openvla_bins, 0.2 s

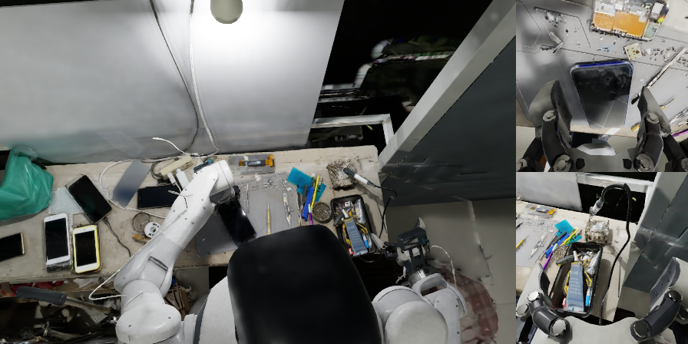R 374 146 1176, -31 -77 56, 94 -32 9, 126. L -105 97 1372, 6 31 95, 89 -44 9, 84. Camera 1364, -1 -32 -95

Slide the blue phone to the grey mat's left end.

128 128 128 128 128 128 255 128 130 134 127 121 133 170
